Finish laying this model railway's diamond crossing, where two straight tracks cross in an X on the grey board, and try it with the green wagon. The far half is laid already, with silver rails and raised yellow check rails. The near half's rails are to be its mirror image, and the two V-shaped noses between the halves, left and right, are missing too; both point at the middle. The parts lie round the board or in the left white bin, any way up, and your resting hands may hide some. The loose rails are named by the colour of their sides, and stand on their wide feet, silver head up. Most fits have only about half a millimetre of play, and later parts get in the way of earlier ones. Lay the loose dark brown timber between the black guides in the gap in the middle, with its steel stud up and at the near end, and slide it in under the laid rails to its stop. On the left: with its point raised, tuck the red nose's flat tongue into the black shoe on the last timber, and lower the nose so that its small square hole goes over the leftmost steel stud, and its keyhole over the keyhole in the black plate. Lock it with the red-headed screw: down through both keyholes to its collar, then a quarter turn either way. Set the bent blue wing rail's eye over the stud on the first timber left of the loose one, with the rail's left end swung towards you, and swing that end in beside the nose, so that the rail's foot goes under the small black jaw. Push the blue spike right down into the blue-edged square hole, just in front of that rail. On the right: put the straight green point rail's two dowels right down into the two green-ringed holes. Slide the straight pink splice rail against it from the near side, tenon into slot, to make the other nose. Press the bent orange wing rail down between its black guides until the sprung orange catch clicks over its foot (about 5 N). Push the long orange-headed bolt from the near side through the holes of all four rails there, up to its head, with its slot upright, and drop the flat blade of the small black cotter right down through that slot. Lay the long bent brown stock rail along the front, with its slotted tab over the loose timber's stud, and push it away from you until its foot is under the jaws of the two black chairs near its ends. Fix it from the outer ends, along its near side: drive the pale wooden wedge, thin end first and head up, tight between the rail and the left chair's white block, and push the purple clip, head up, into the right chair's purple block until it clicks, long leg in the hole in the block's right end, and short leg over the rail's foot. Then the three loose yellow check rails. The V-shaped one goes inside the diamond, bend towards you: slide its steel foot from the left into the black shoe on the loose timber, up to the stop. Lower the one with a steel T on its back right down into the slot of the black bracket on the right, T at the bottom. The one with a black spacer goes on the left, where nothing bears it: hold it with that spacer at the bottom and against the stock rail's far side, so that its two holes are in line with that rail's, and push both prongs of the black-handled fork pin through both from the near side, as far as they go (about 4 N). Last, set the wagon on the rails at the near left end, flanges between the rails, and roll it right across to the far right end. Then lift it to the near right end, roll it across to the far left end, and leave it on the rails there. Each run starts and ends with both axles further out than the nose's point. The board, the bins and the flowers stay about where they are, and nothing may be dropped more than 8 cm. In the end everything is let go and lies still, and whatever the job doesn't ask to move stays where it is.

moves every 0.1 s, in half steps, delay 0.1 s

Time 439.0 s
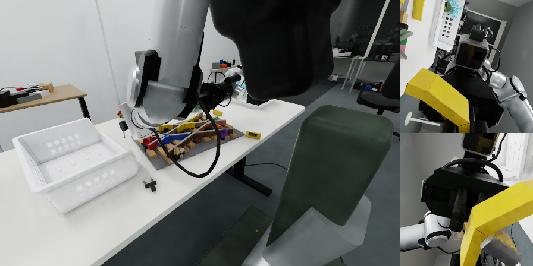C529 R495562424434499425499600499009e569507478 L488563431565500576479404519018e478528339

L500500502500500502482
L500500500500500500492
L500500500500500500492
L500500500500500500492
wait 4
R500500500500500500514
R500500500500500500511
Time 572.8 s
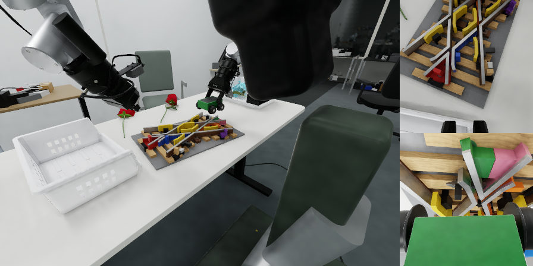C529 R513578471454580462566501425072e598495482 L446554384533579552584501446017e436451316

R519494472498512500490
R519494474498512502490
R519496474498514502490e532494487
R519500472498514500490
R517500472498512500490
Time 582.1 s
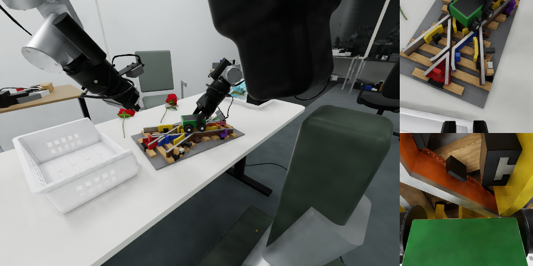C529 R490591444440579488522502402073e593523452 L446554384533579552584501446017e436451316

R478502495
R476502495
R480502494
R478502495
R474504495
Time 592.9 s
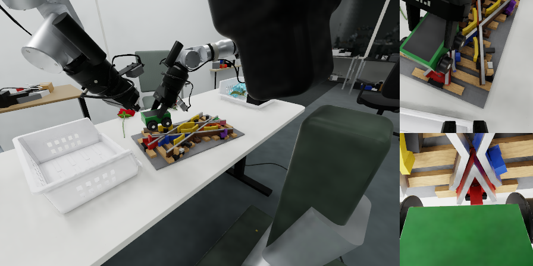C529 R451576423451582470552500414072e542508465 L446554384533579552584501446016e436451316

R506490484500488502490e494488508
R504492486500488502490
R509498478500486502490
R511500476500484502490
R511498474498484502490
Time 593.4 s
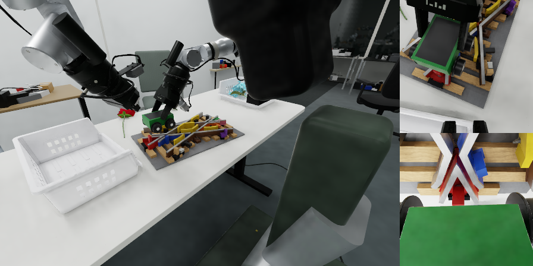C529 R454576418455582464563500422072e542506467 L446554384533579552584501446016e436451316

R504496482500490500490
R506500482500488500490
R507504476498482502490
R509508474498484502490
R507508476500486502490
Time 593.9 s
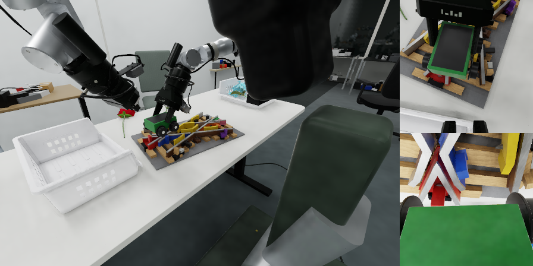C529 R458577413460582458573500432072e541506466 L446554384533579552584501446016e436451316

R504504482500490502490
R500506488498490500490
R500508488498488500490
R502510488500490502490
R502510486500490502490
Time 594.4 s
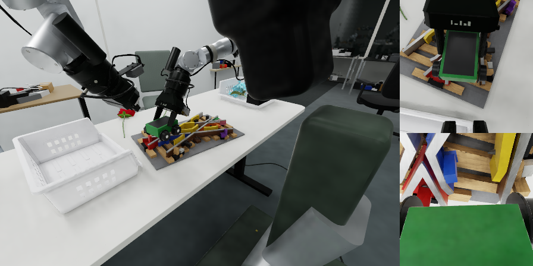C529 R460580409465582454580500440072e539507464 L446554384533579552584501446016e436451316

R502510488498490500490
R502508488498492500490
R500506490500494500490
R500506492
R498508496
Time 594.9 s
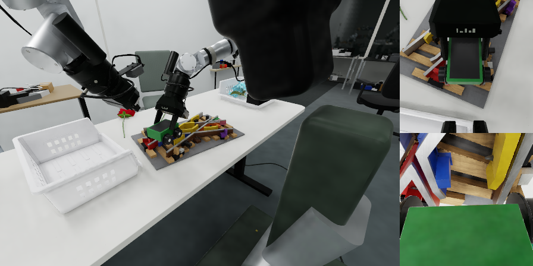C529 R461583407469582452584501446072e538507462 L446554384533579552584501446016e436451316

R498508496
R498506496
R496504494
R496506496
R496506496
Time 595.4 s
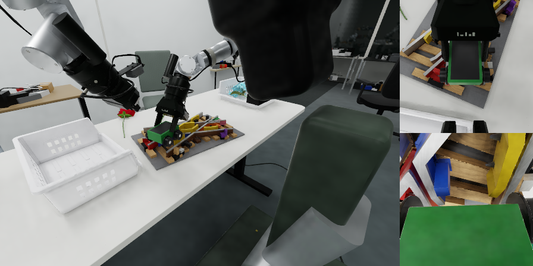C529 R461585407469582452585501447072e538508460 L446554384533579552584501446016e436451316

R498506496
R498504496
R496504496
R496506496
R496506494
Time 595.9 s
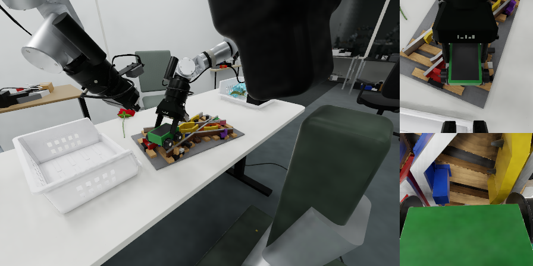C529 R461588407469582452585501447072e537509459 L446554384533579552584501446016e436451316

R496502496e492494500
R496500496e492492502
R496498502
R496496502
R496496500
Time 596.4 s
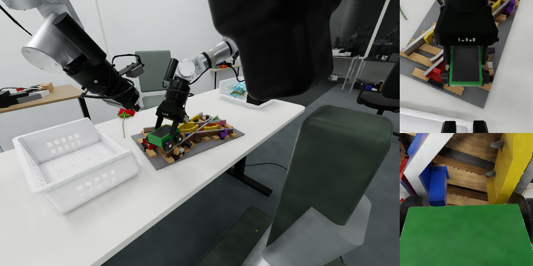C529 R461589407469582451585500447072e536509459 L446554384533579552584501446016e436451316

R496496498
R496496498
R498498498
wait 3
R500502500500498500505
R498504500
R500508500
R502508500
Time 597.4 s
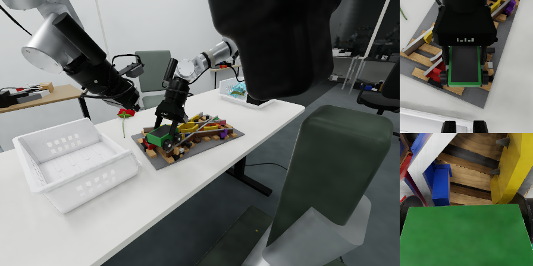C529 R460589407469581451585501447072e536509458 L446554384533579552584501446016e436451316

R502510500
R500510500
R500506500
hold
R502504502
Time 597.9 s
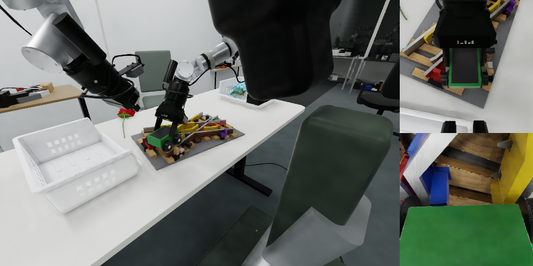C529 R460590406469581451585501447072e536509457 L446554384533579552584501446016e436451316

R502502502
R502504502
R502504502
R502502502
R502502502
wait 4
R506502508
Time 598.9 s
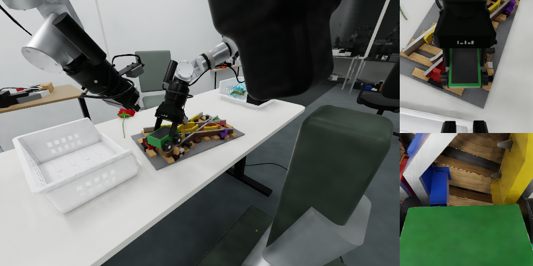C529 R460590406469581451585501447072e536509457 L446554384533579552584501446016e436451316

R508502514
R512502520
R517502524
R515502522
R514502520
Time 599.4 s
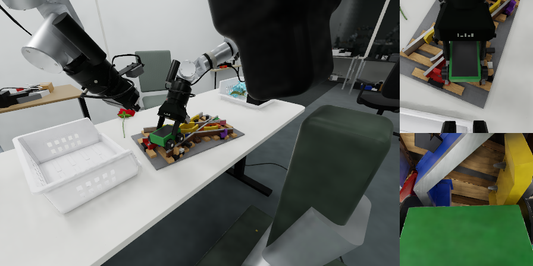C529 R462590410469581451585501447072e538509460 L446554384533579552584501446016e436451316

R517502524
R514504520
R514504520
R517504524
R515504522
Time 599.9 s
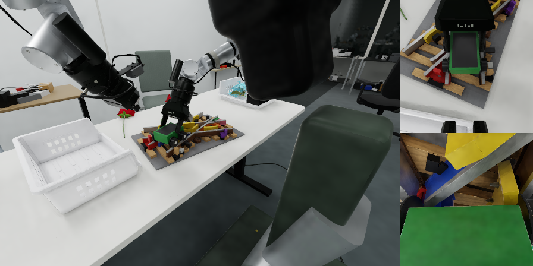C529 R465590415468581451585501447072e542509464 L446554384533579552584501446016e436451316

R515504522
R519504526
R517504524
R517504524
R519504526
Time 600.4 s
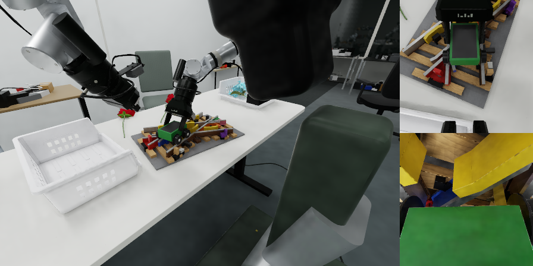C529 R468590419468581451585501447072e545509467 L446554384533579552584501446016e436451316

R517504524
R517504524
R519502526
R515504522
R515504522
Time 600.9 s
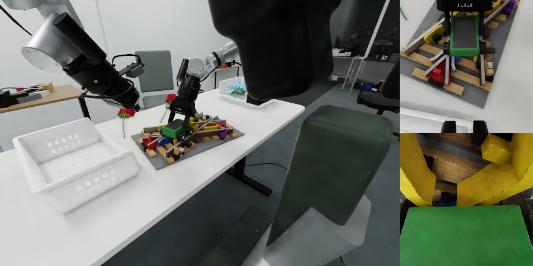C529 R472590425469581451585501447072e549508470 L446554384533579552584501446016e436451316

R519504526
R517504524
R517504524
R519502526
R515502522
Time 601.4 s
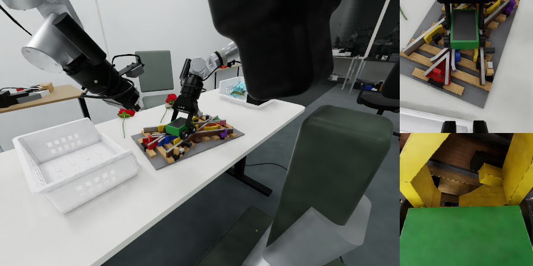C529 R475590430469581451585501447072e552507472 L446554384533579552584501446016e436451316

R515504522
R517504524
R515504522
R517504524
R519502528
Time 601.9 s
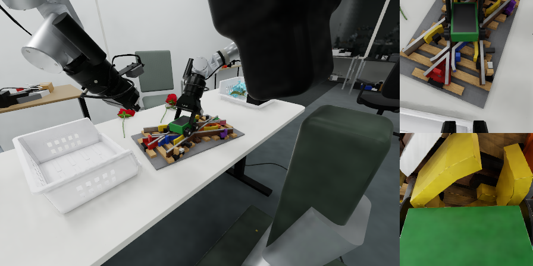C529 R478590434469581451585501447072e555507474 L446554384533579552584501446016e436451316

R517502524
R515502522
R517502524
R515504522
R515504522
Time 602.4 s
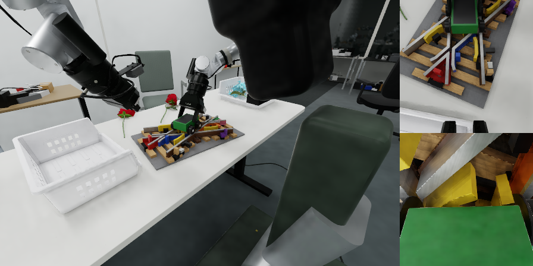C529 R481590440469581451585501447072e558506476 L446554384533579552584501446016e436451316

R517504524
R515504522
R515504522
R517504526
R517504524
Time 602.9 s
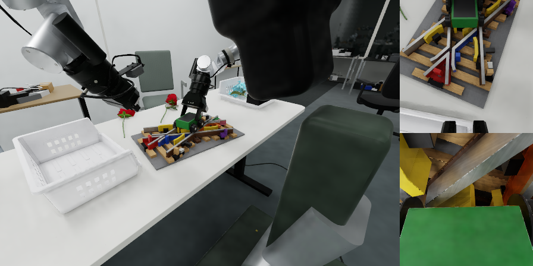C529 R484590444469581451585501448072e561506477 L446554384533579552584501446016e436451316

R517504524
R517504528
R515504524
R515504524
R517504528
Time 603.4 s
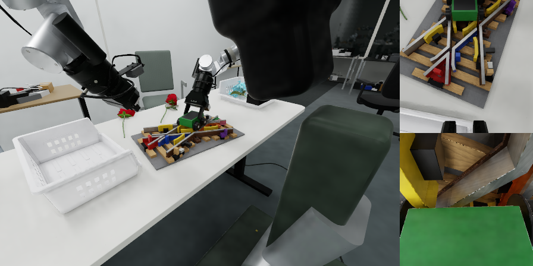C529 R488590449469581450585501448072e563505479 L446554384533579552584501446016e436451316

R515504524
R515504524
R519504528
R517504526
R515504524
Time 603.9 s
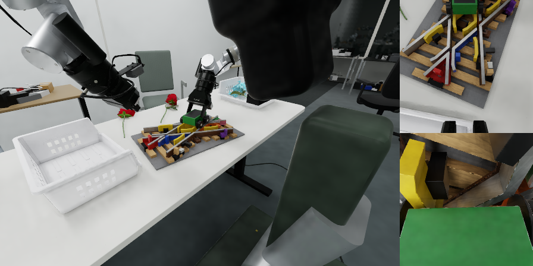C529 R491590455469581450585501448072e566504480 L446554384533579552584501446016e436451316

R517504526
R515504524
R515504524
R517502528e512506498
R517502526e510506496
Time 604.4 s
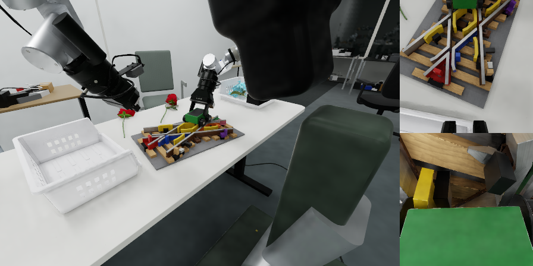C529 R494591460469581450585501448072e568504480 L446554384533579552584501446016e436451316

R515504522
R515504524
R513504522
R515502522
R517502526
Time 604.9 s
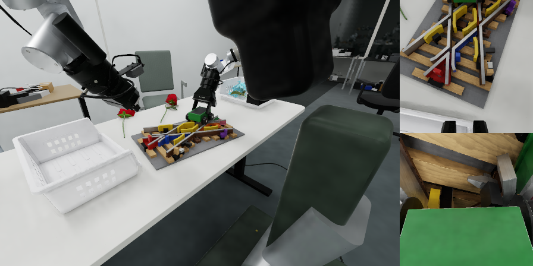C529 R497591464469581450585501448072e570504480 L446554384533579552584501446016e436451316

R515502524
R512502520
R510502518
R510504518
R510504516
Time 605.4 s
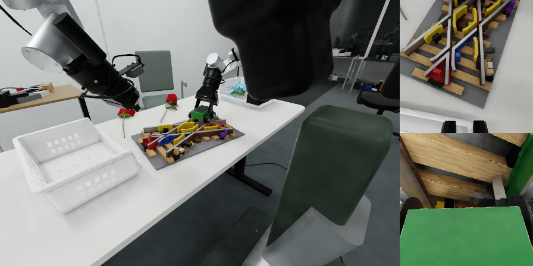C529 R500591469469581451585501448072e571504481 L446554384533579552584501446016e436451316

R510502516
R510502516
R508502514
R506504512
R506504510
